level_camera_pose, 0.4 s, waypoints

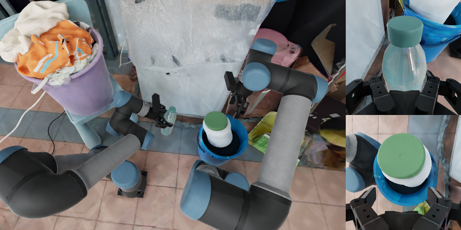R 275 682 434, -10 97 -23, 4 24 97, 85. L 0 851 479, 74 67 3, 11 -7 -99, 60. Camera 1089, 2 86 51, 100 -2 0
R569670359490597477504524597085 L500713370574567503511493401060

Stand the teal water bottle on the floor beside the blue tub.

L516728368582555488486499401020
